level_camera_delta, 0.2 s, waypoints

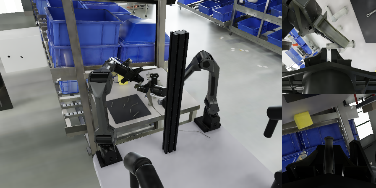R -14 745 1179, -74 19 65, -67 -36 -66, 13. L -3 713 1194, 70 63 32, -71 66 24, 9. Camera 870, 0 56 83, 100 0 0

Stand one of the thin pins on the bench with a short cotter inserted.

R500499500500500500487 L476485502500499500501
